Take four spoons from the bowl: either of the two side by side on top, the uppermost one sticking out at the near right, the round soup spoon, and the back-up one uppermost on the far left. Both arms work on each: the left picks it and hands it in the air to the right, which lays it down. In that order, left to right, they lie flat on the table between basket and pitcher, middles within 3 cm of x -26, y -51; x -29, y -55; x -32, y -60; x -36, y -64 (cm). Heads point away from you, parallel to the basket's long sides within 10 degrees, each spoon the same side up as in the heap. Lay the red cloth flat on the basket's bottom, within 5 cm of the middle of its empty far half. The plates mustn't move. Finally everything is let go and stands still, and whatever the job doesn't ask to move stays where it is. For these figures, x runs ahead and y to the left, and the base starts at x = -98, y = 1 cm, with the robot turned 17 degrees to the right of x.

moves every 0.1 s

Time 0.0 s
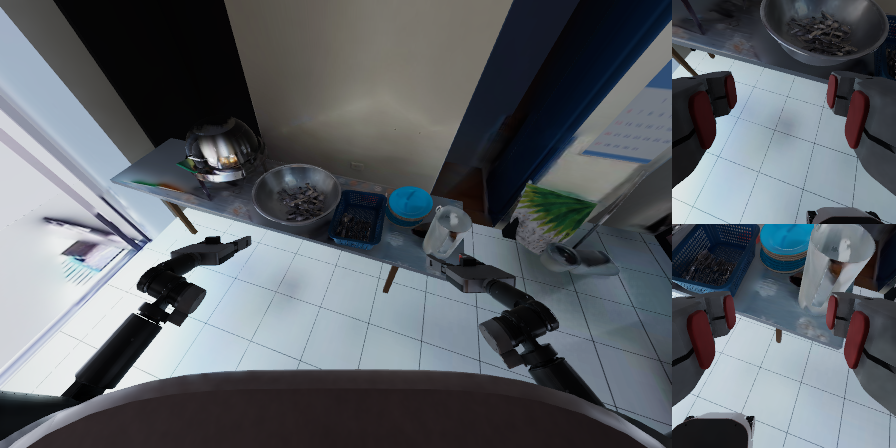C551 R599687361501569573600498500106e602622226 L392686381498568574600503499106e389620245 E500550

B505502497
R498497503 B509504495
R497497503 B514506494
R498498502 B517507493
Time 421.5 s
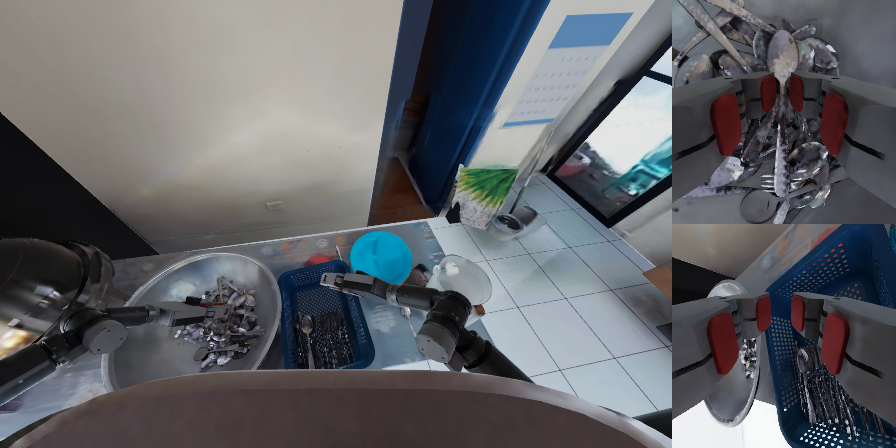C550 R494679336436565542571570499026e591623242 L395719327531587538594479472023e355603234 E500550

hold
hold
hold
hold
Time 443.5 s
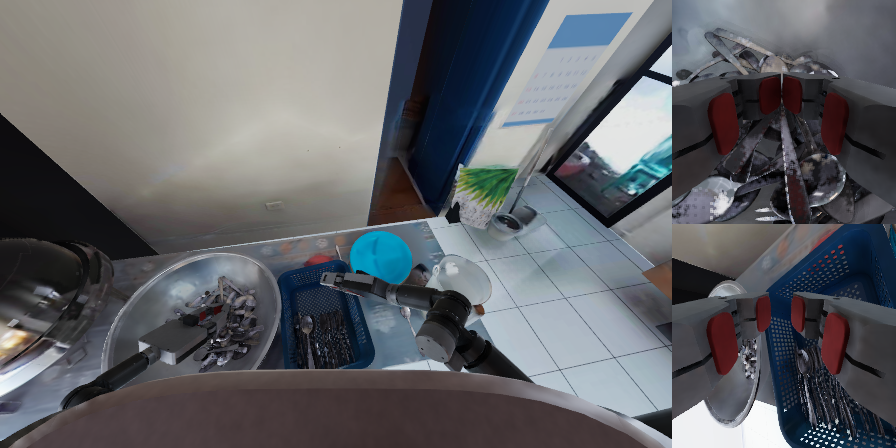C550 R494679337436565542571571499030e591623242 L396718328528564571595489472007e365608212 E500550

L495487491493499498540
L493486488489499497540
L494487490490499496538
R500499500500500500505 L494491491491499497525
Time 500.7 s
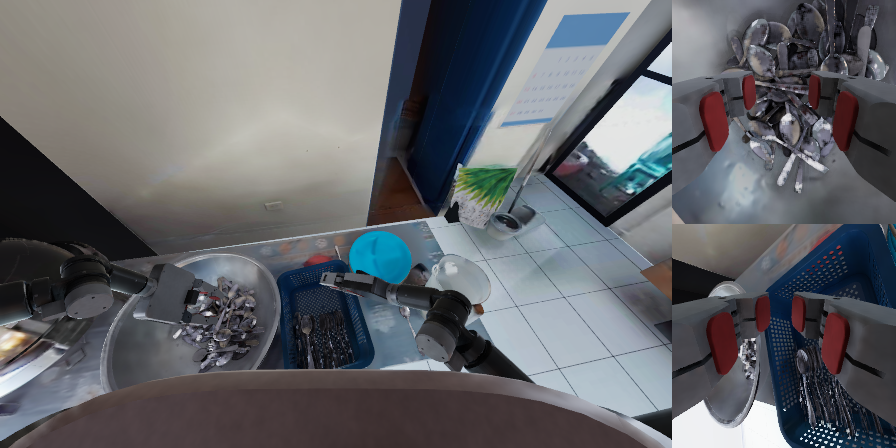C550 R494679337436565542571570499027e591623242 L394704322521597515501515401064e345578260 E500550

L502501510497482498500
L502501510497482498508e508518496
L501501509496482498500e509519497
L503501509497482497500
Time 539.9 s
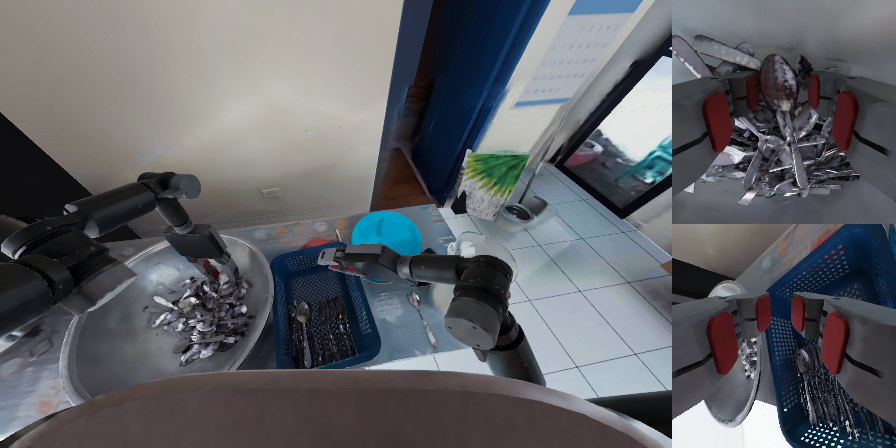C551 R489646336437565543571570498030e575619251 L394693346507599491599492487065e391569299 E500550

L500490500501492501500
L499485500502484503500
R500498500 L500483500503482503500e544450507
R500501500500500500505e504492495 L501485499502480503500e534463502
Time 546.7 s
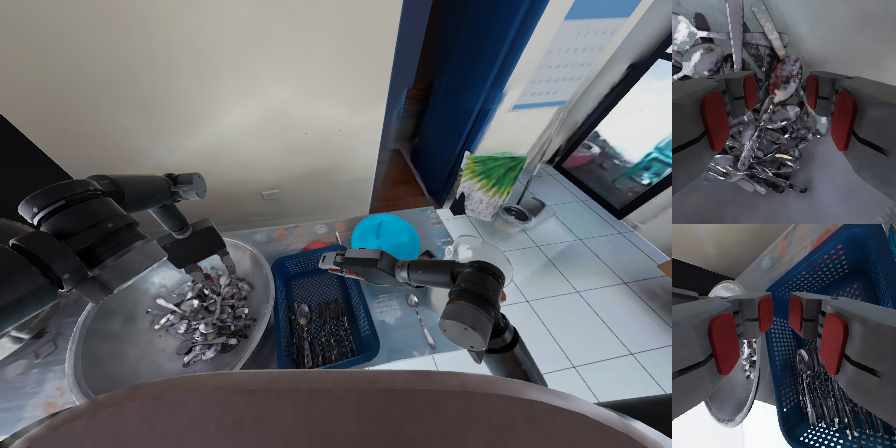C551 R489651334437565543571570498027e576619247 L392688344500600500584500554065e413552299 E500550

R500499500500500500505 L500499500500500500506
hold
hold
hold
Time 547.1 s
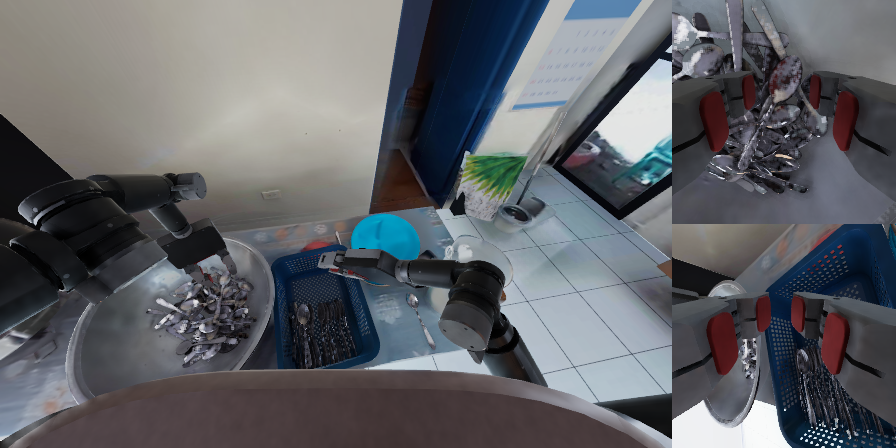C551 R489651334437565543571570498029e576619247 L392688344500600500584500554068e413552299 E500550

hold
hold
hold
R500499500500500500505
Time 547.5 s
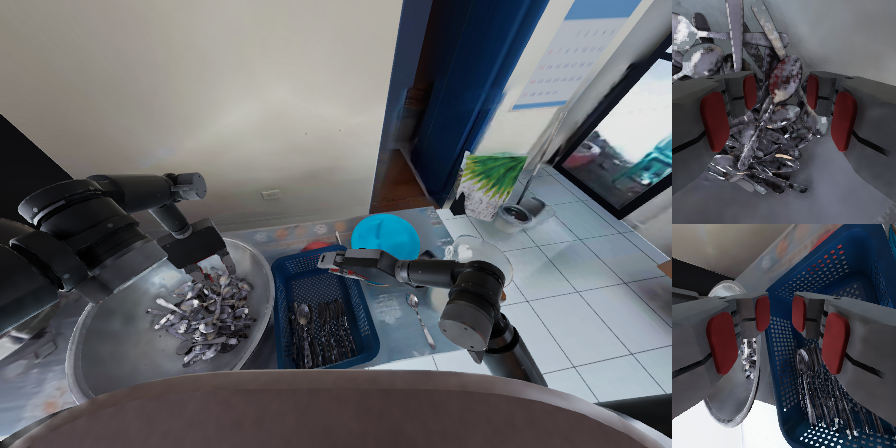C551 R489651334437565543571570498030e576619247 L392688344500600500584500554066e413552299 E500550

L500499500500500500506
hold
R500500500500500500505
L500500500500500500505
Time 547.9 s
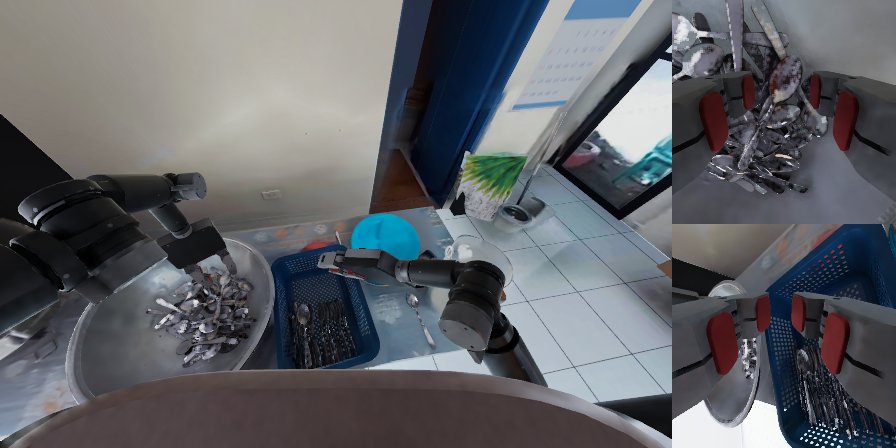C551 R489651334437565543571570498030e576619247 L392688344500600500584500554069e413552299 E500550

hold
hold
L500499501500500500505
hold
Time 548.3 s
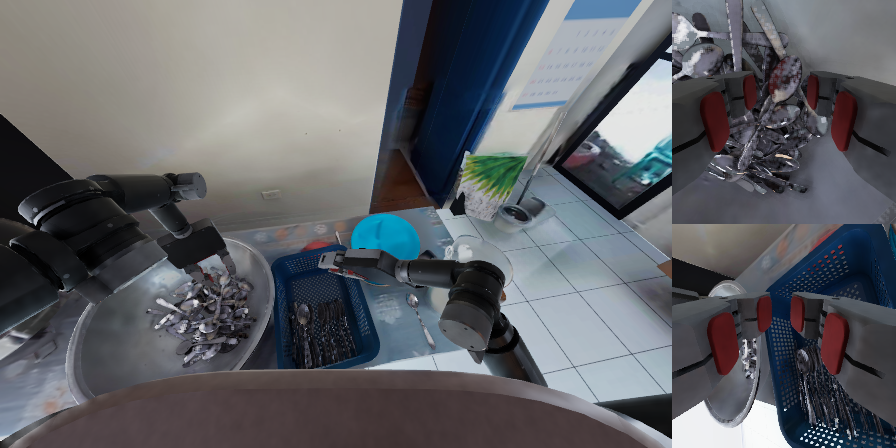C551 R489651334437565543571570498025e576619247 L392688345500600500584500554066e413552299 E500550

hold
R500499500500500500505
hold
L500499500500500500506
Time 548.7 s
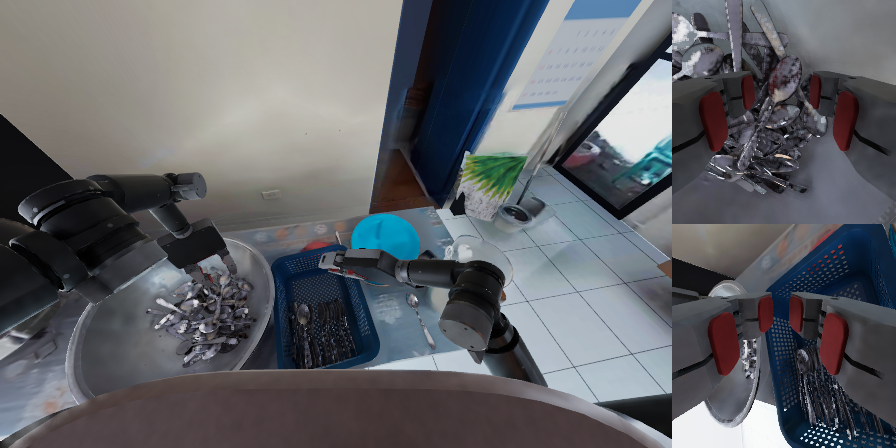C551 R489651334437565543571570498024e576619247 L392688345500600500584500554068e413552299 E500550

hold
R501499500500500500505
L500500501500499501500
L500501501
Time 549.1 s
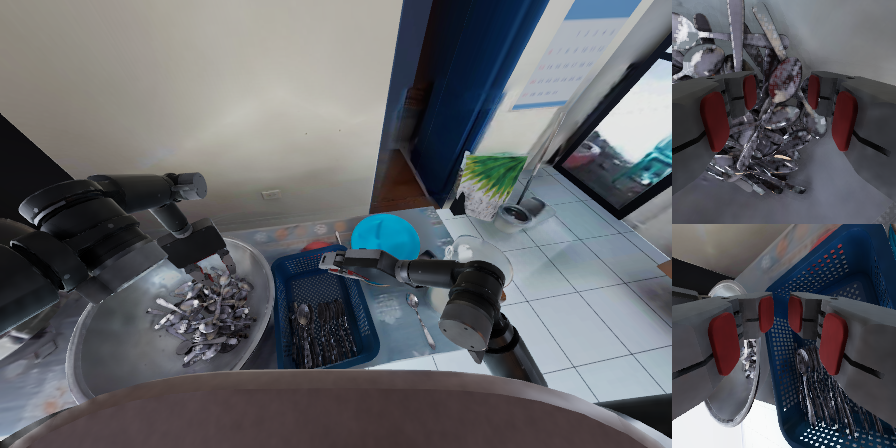C551 R489651334437565543571570498026e576619247 L392688345499600500584501555065e413553298 E500550

R500499500500500500505 L501502501500499501500
L500502502500498502500
L500501502500497502500
L500501501
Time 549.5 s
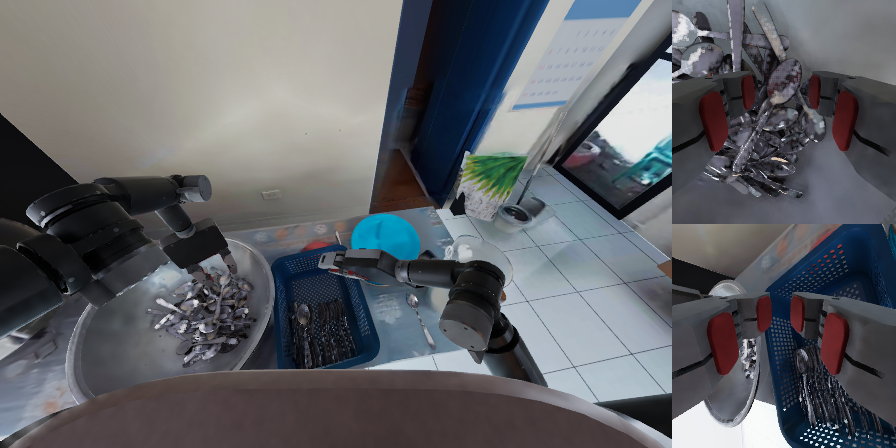C551 R489651334437565543571570498029e576619247 L392689345497600500582502557068e414554298 E500550

L500501501500498502500
L500501502500497502500
L500501502
L499502502500498501500
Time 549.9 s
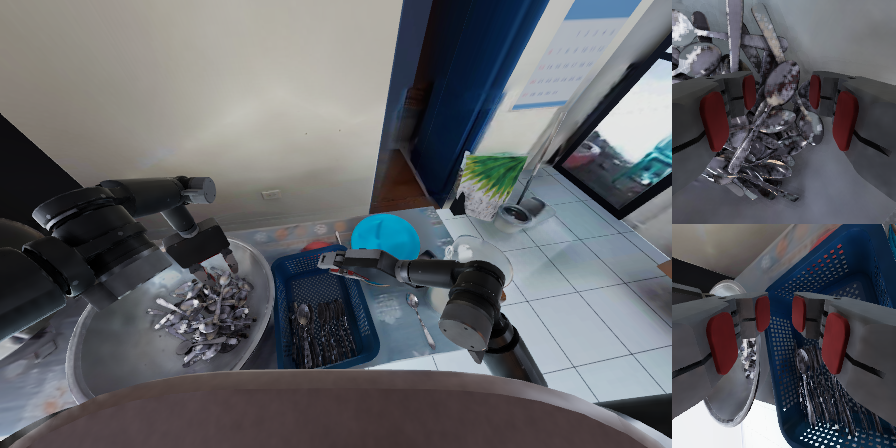C551 R489651334437565543571570498030e576619247 L392690346495600500580504559065e415555298 E500550

L499502502500497502500
L500501501
L500501501500498502500
L500501502500498502500
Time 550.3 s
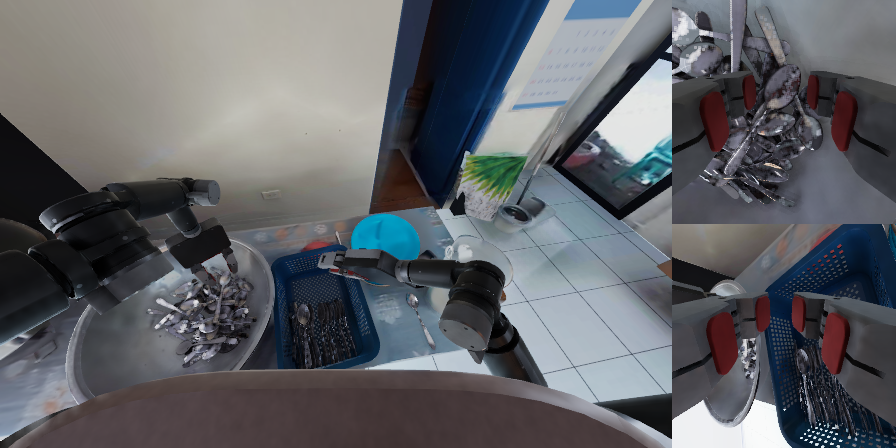C551 R489651334437565543571570498031e576619247 L392691347493600500578505562064e415557298 E500550

L500502501
hold
L500502500
L500502500
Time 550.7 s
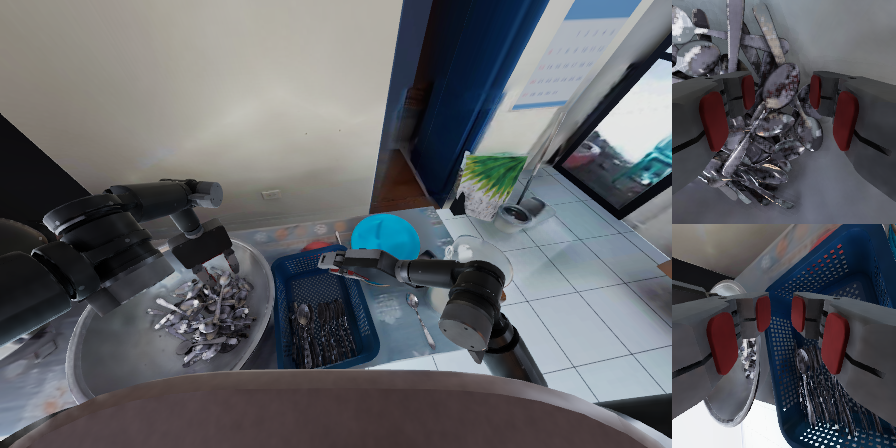C551 R489651334437565543571570498030e576619247 L392692347493600499578506562068e415558298 E500550

L499502500
L499502501
L500502500
L500502500
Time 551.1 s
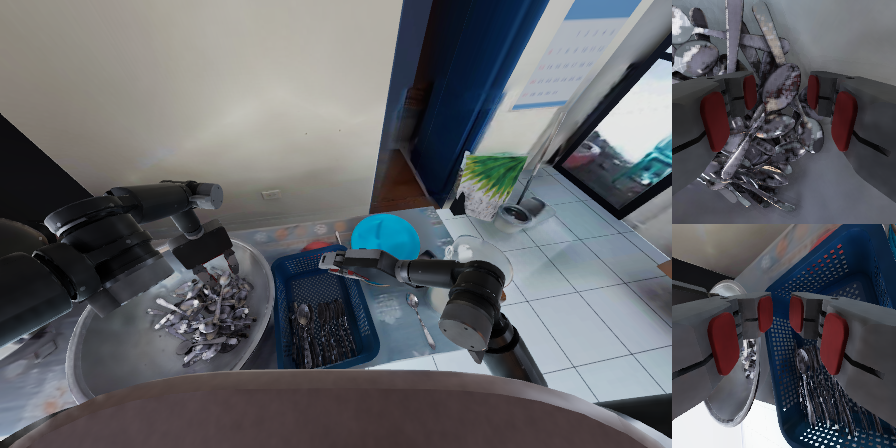C551 R489651334437565543571570498026e576619247 L392693347493600499578506562066e415559298 E500550

hold
L500501500
L500502500
L499502500
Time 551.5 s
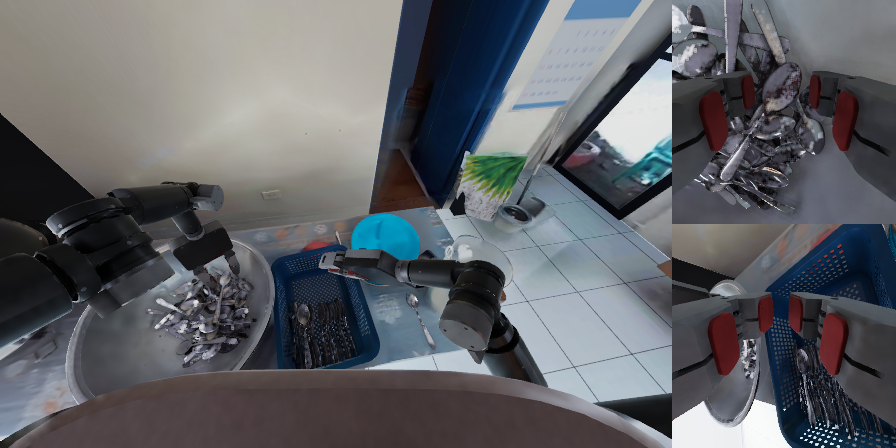C551 R489651334437565543571570498027e576619247 L392694346493600499578506562068e415559298 E500550

R500500500500500500505 L499502500
L499502501
hold
L500501500
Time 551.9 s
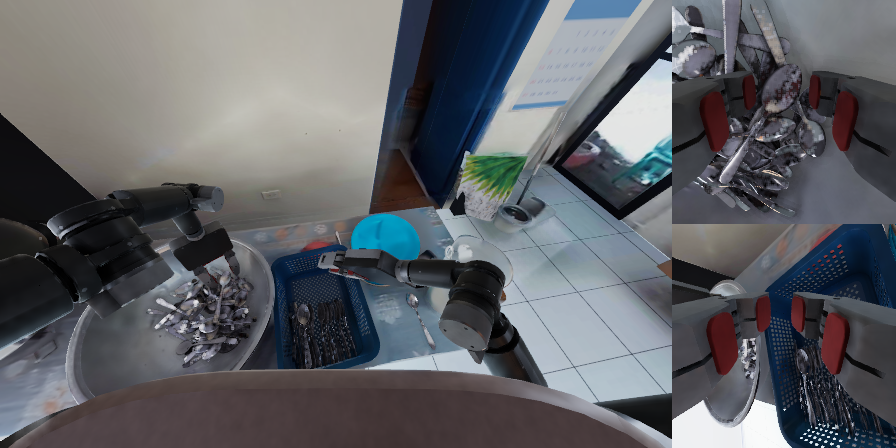C551 R489651334437565543571570498030e576619247 L392695347493600499578506562066e414560298 E500550

L500502500
L500502500
L500502500
L499502500
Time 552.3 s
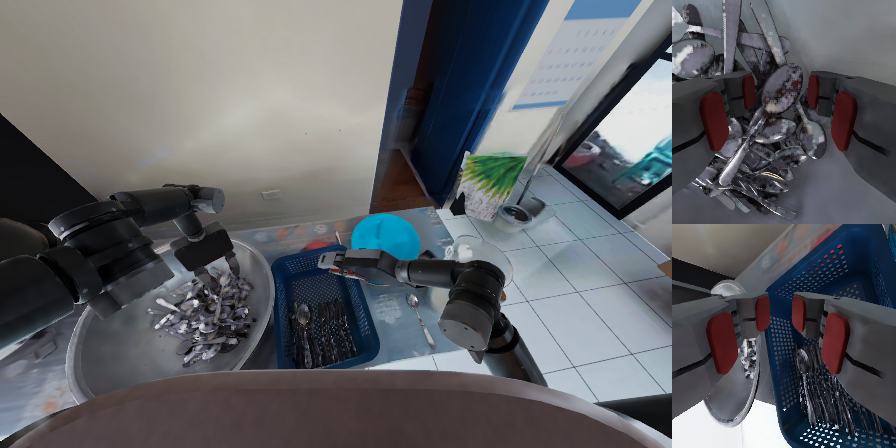C551 R489651334437565543571570498030e576619247 L392696346492600499578506562066e414561298 E500550

L500500500
L500500500
L500500500
L501498500
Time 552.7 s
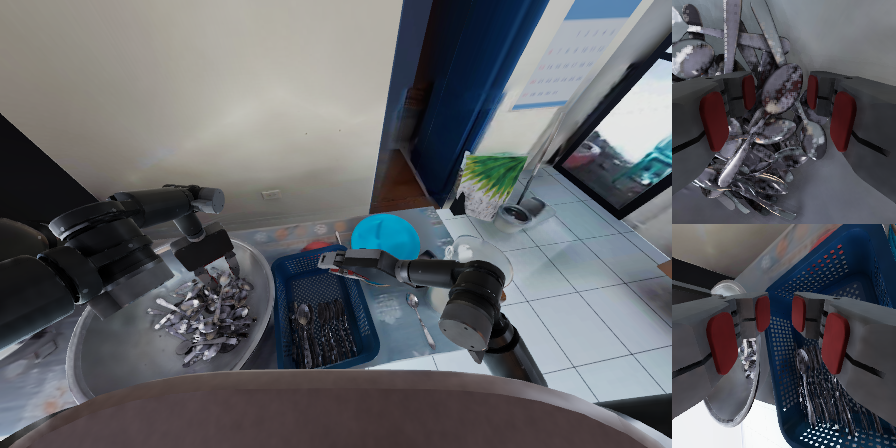C551 R489651334437565543571570498031e576619247 L392696347492600499578506562066e414561298 E500550

L500497499
hold
hold
hold
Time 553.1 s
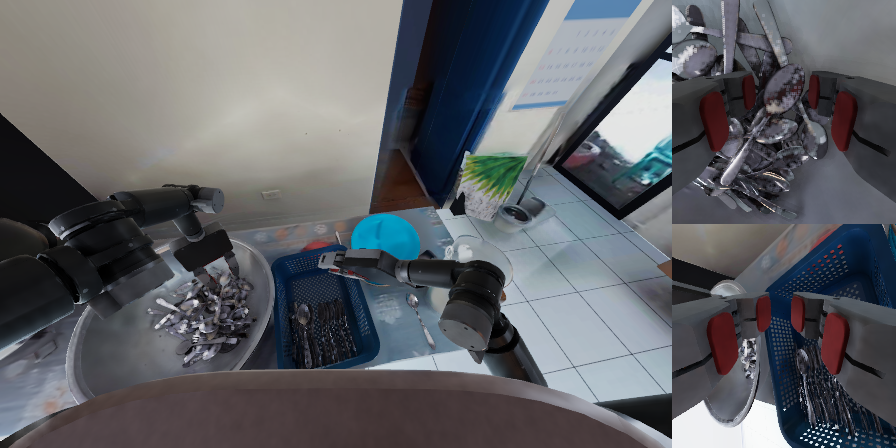C551 R489651334437565543571570498026e576619247 L391696346492600499578507562067e414561298 E500550

hold
R500499500500500500505
hold
hold
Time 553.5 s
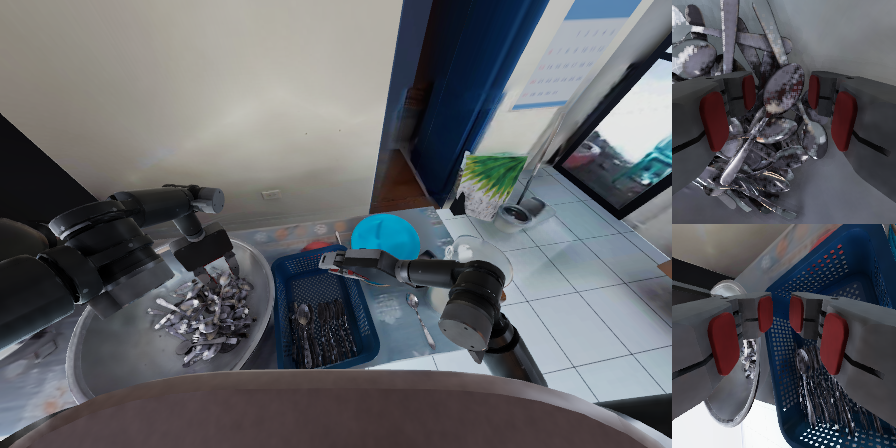C551 R489651334437565543571570498025e576619247 L392696346492600499578507562067e414561298 E500550

hold
R500499500500500500505
hold
hold
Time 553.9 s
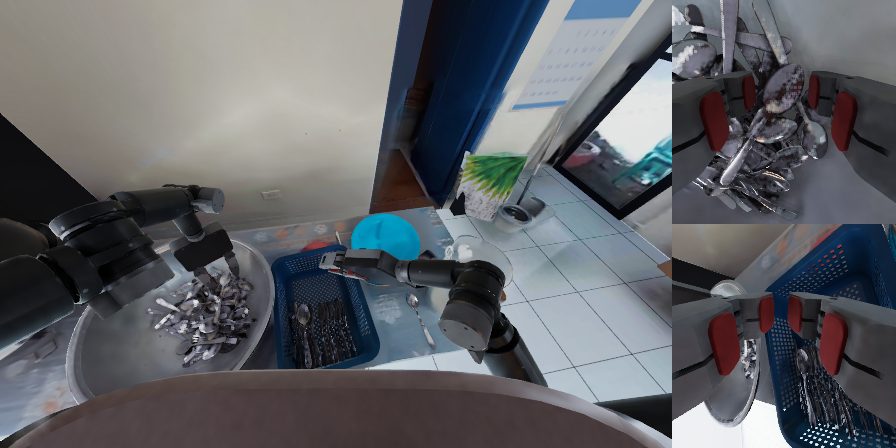C551 R489651334437565543571570498023e576619247 L392696346492600499578507562067e414561298 E500550

R500500500500500500506
hold
hold
hold
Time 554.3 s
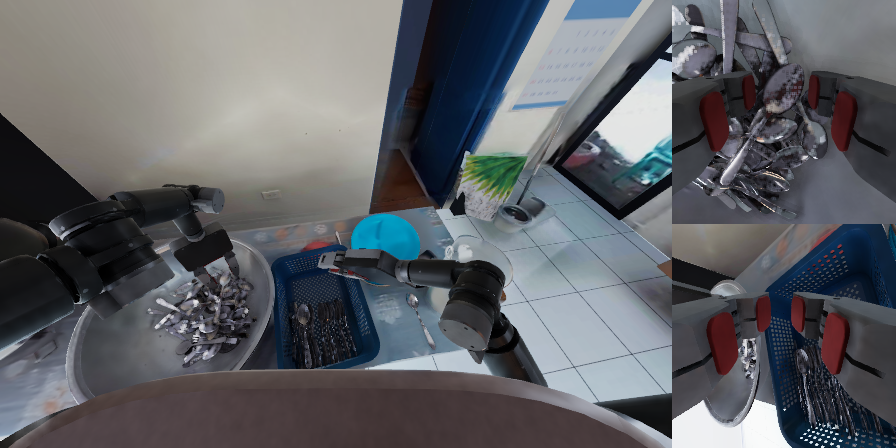C551 R489651334437565543571570498030e576619247 L392696346492600499578507562067e414561298 E500550

hold
hold
hold
R500499500500500500506
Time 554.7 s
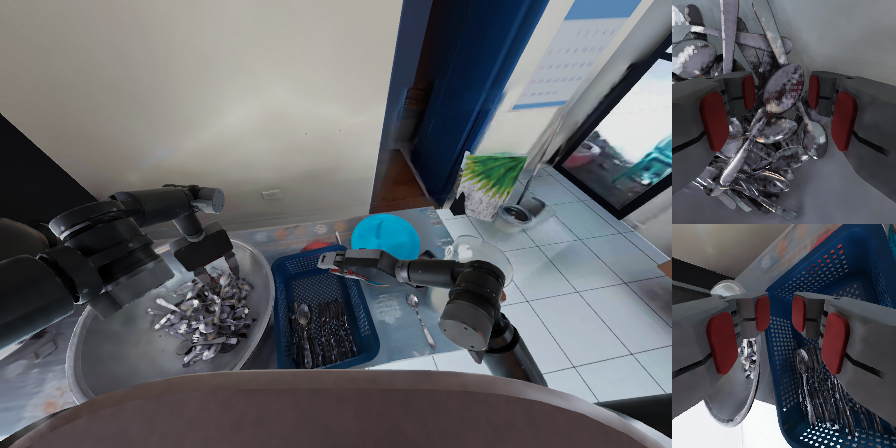C551 R489651334437565543571570498031e576619247 L392696346492600499578507562067e414561298 E500550

hold
hold
R500499500500500500505
hold
